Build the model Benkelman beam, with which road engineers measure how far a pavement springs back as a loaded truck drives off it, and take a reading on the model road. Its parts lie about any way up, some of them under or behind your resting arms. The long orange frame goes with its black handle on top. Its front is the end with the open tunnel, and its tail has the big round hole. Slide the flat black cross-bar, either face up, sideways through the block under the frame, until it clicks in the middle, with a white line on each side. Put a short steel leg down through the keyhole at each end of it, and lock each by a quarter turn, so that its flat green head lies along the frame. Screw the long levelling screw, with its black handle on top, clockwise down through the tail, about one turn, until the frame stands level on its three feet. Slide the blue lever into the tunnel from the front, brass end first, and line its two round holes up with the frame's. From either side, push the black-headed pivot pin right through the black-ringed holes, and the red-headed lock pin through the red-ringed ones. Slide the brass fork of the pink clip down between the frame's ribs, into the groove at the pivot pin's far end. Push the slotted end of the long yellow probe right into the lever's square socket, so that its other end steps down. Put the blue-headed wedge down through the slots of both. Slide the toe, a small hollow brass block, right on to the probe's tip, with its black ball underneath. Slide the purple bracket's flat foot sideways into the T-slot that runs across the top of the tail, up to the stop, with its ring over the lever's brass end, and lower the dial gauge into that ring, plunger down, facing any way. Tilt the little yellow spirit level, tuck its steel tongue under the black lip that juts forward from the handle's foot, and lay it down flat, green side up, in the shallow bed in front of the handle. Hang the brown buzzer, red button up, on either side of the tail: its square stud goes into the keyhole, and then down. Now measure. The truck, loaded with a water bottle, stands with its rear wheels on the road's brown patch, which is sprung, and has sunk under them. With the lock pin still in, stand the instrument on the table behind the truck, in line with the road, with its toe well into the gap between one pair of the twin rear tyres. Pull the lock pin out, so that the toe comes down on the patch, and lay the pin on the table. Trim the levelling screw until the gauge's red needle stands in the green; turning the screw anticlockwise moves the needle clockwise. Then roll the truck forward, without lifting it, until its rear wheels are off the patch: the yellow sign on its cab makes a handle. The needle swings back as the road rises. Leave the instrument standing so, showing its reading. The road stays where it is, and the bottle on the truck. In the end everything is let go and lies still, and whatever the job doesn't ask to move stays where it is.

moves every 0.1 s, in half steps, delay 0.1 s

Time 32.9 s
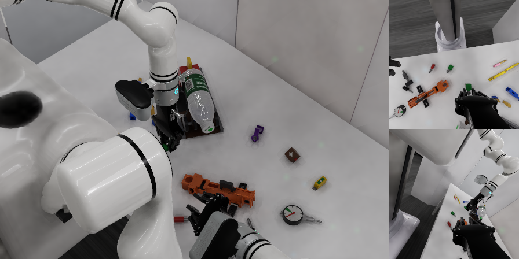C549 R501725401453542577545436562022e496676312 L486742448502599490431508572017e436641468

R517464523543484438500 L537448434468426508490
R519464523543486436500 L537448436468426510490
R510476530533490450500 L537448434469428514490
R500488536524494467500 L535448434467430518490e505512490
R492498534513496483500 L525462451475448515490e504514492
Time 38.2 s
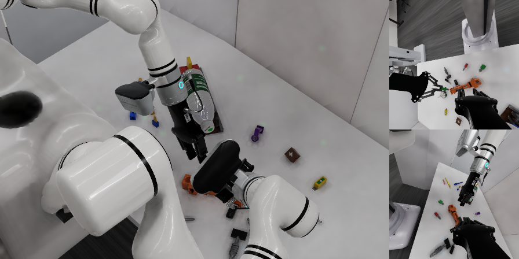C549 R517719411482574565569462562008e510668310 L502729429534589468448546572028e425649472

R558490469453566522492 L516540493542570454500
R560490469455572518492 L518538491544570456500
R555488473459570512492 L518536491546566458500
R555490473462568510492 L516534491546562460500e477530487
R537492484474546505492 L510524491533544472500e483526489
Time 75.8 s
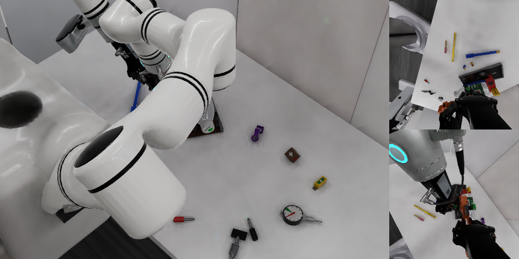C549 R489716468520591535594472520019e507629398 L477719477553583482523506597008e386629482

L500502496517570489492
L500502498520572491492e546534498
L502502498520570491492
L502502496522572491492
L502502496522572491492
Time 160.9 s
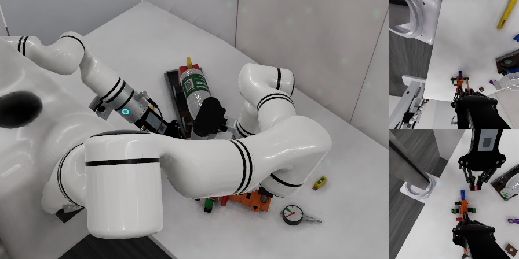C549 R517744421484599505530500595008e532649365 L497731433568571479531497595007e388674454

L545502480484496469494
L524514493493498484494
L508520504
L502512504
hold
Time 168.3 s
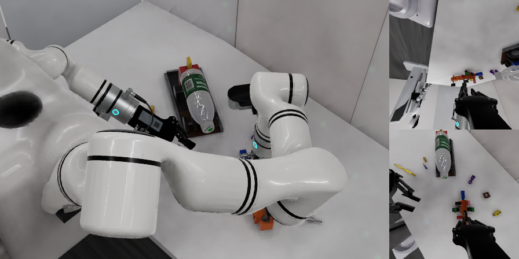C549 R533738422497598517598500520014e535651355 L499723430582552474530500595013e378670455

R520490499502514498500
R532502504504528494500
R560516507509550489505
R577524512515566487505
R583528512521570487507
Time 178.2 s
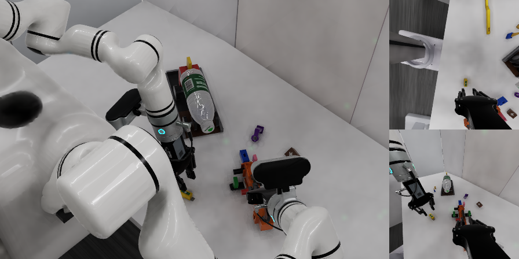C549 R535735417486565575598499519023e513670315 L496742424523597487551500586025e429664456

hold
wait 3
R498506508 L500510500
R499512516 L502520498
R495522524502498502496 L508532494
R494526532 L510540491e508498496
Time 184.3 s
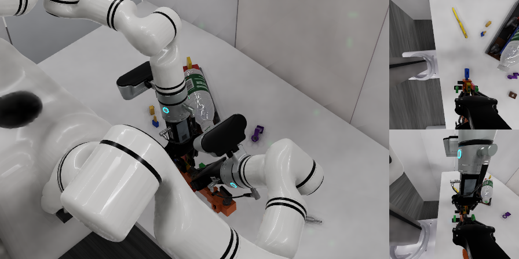C549 R501729419455574550574500567008e523666326 L496730425513598486574500567011e439647463

L504500494492500492490
L502500496487500489490
L498502502485498487490
L500502504485498487490
L498502504487498489490
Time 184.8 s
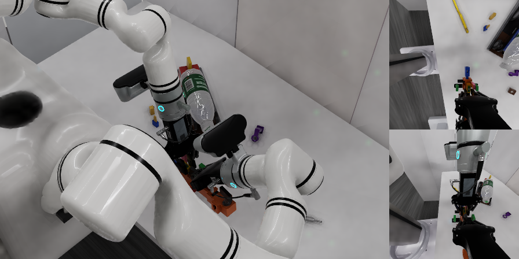C549 R501729419455574550574500567008e523666326 L497730424521595478574500567011e433649466

L498500504489498491490
L498500502494500496490
hold
hold
hold
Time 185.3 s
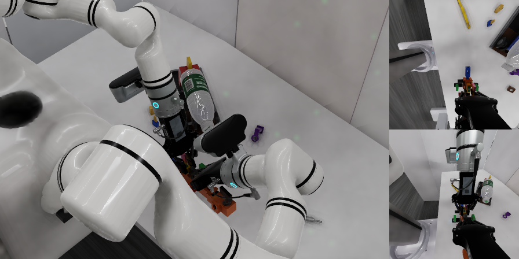C549 R501729419455574550574500567008e523666326 L497730424526592472574500567011e427652468

hold
L498500502500500500514
hold
L500500502500500500505
R504504498 L500498500
R502504498 L498492502
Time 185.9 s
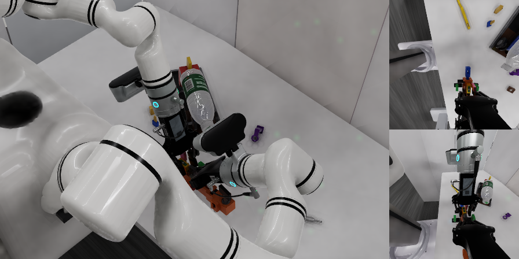C549 R500728420455573551574500567008e523666326 L497730424525593472574500567020e427652469

R502504498 L496486504
R502502498 L494472508
L493460510
L495464510
L494474508
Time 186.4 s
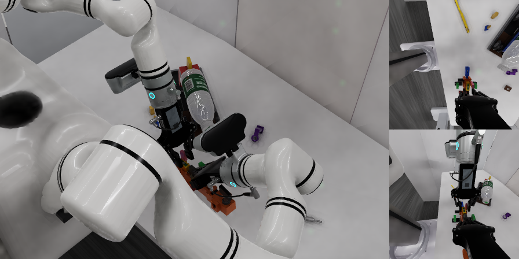C549 R500728420455573551574500567008e523667326 L495725426525593472574500567018e426649471

R496508500502504504493 L498486504
R492514504506508506493 L502494502
R484528509513516511493
R479538513517520513493
R482544507511516511493
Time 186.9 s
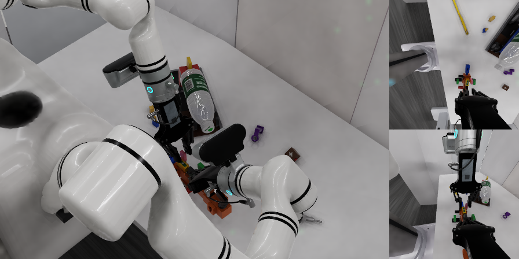C549 R499733421456568558579498562008e518670324 L494722426525593472574500567018e425648472

R486538507506510508493
R494524506502506504493
R494516502
R498510502
R498510502
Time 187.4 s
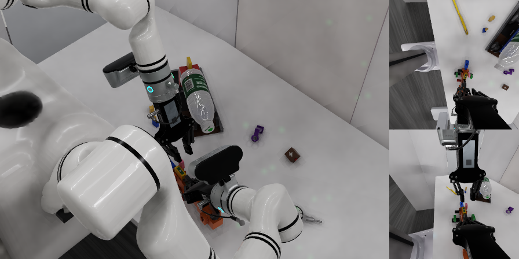C549 R498740421457564563583500556008e510674323 L494722426525593472574500567018e425648472

R496506504
R496504504
R496500502
hold
hold
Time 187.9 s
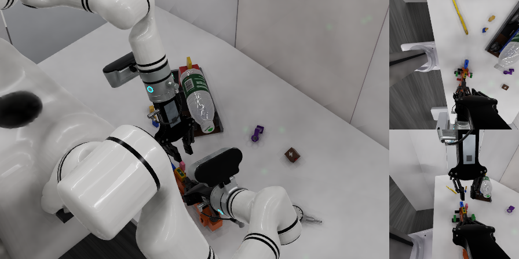C549 R497742422457564563583500556008e510675323 L494722426525592472574500567018e425648472

hold
R498498500502500502514
hold
hold
R502502496498500500495
R504498492498500500493
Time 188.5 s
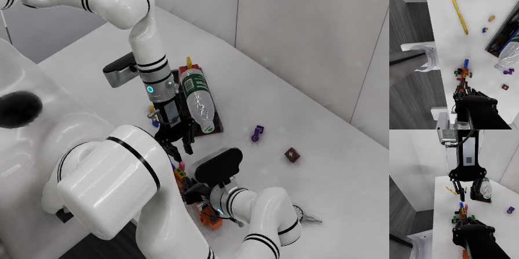C549 R497741422457563564583500556020e510675323 L495722426525592472574500567018e425648472

R505494490500498498495
R515484479
R523474471
R521478473
R515486479
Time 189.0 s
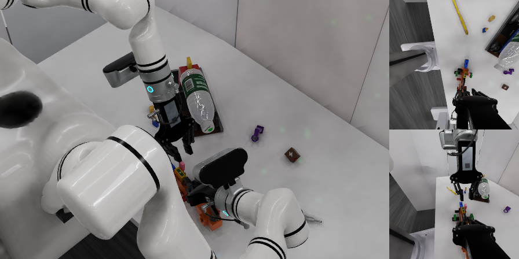C549 R499738419456563564582499557014e511673320 L495722426525592472574500567018e425648472

R514496499496506500500 L500502500496492502500
R521502513492512500500 L500502500492482504500
R532508536488520499500 L498506500485466511500
R541510554484528497500 L498510498477452513500
R543508566482532495506 L498514496473444517500
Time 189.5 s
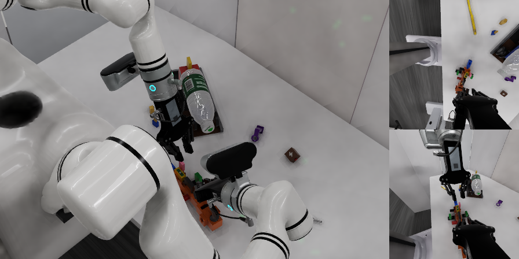C549 R505738421464569563589505545014e513672322 L495723427527591469560510580018e424650472

R546506568482534495506 L498514496469438520500
R548506572484534493507e498514568 L498514494467434522500
R548508574486536493500e492516579 L496516496465432524500
R546510576486540495506 L498516494461430526500
R550512578484542495500 L498516496460426530500
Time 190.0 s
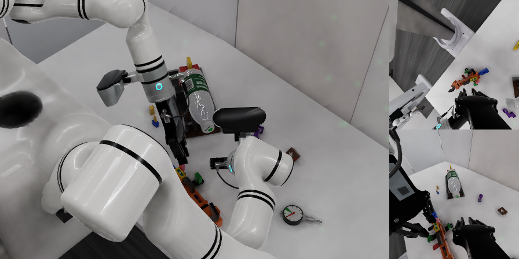C549 R519741438488580559599508510023e514674337 L495726427530587460500542591018e418657470

R548508582486542493506 L498516494458426532500
R546508584490542493500 L500516494456426534500e481538475
R542506576492538492505 L498516494454426536500e485536473
R538504568494536492500e499462594 L496518492454428538500
R523500553496524494500e510462568 L496518494452430541500
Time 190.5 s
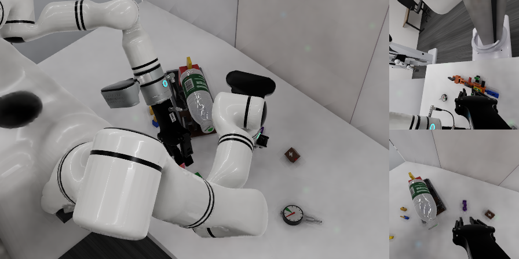C549 R532745456514586548595502468030e510672361 L495729427536579450432559544018e413664465

R520496535498512494500 L498516494450432543500
R515496517500506496500 L498516494450434545504
R502498508 L498514492450436545500
Re522484501 L498514494452440543500
Re528482501 L498514494454444542500
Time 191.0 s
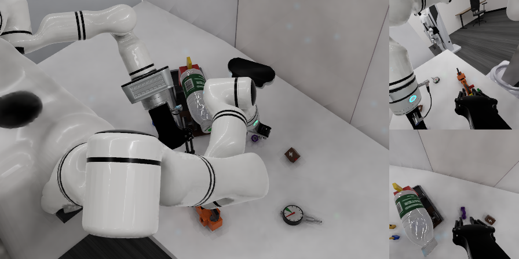C549 R535745462521587545591500459031e511667370 L495733427540570441409528470022e412668461

R512494501 L500510494466460532500
R510496501 L500506492477474519500
L498502494488488509500
L498502496
hold
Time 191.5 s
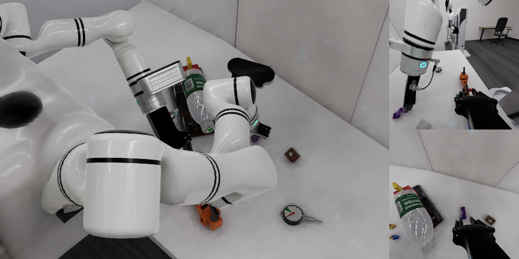C549 R535745462521587545591499460031e514666370 L495735426543565437418500443022e411670459

hold
hold
hold
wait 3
R502508504 L504506494
R504516508 L507514488
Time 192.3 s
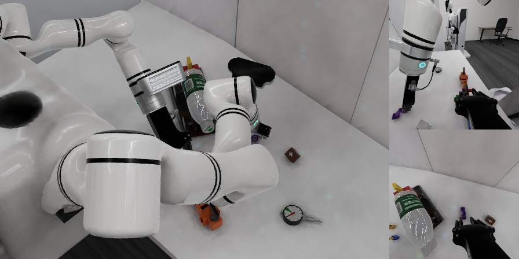C549 R536745462521586546591499459031e514665371 L495735426543564437418500443022e412670458

R501528514 L513522479502500498500
R499534522 L517528473
R497532522e488478539 L515526473
R497524520e488476537 L513522477
R499512516 L511512485
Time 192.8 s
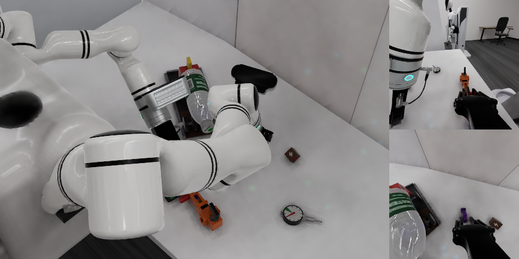C549 R538753465521587545591499459031e512662377 L498741421544564437418501443022e414672455

R496508508 L508508492e508494506
R490506507500498502492 L504504496500502500492e505492512
R494504504500498502492 L502504502500500500492
R492502504500500502489 L502502504502500500490
R492502502500500500493 L502502500502500500494
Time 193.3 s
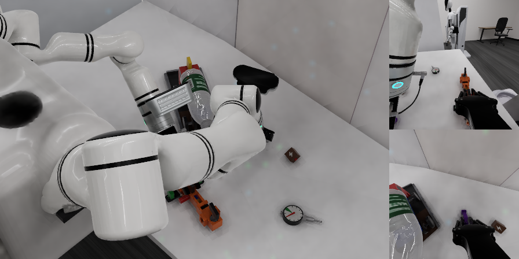C549 R539754466521587545591499459024e510660380 L500742418544564437418500443014e416671455

R492502500500500500478 L502502500500500500487
R494504500500498500481 L500500500500500500490
R496506498498498500484 L500500500500500500492
R496504498498500502484 L500500500502500500492
R496504496498500502484 L500500502500500500492
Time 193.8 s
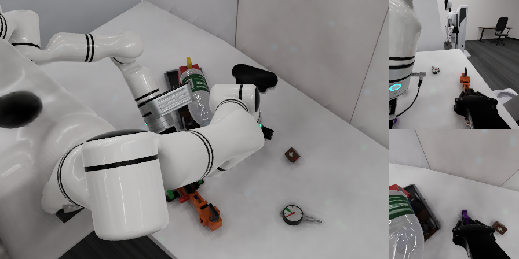C549 R538754467521586546591499460017e510660381 L500742418544564437418501443008e416671455

R496504496
R498504496
R498504496
R498504496
R498504496
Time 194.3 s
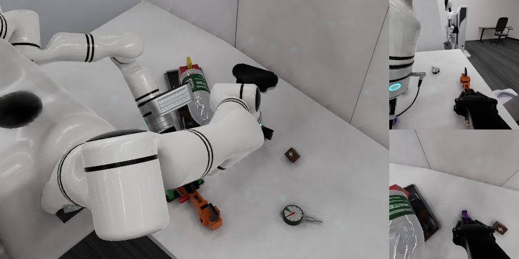C549 R538754467520587546591500460017e510659381 L500742418544564437418500443008e416671455

R498504496
R498502496
R498502496
R500504496
R500502496
R500502496
R500502496
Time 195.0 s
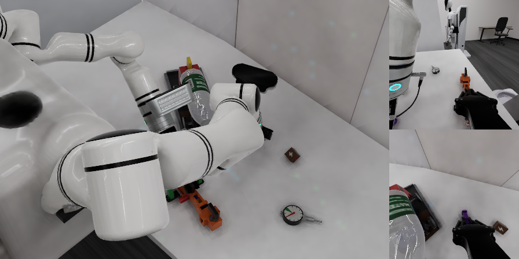C549 R538754467520587546592500460017e510659381 L500742419544564437418501443008e416671455

R500502496
R500502496
R502494496
R502486496
R504468496500506502490
R508450498504508502490
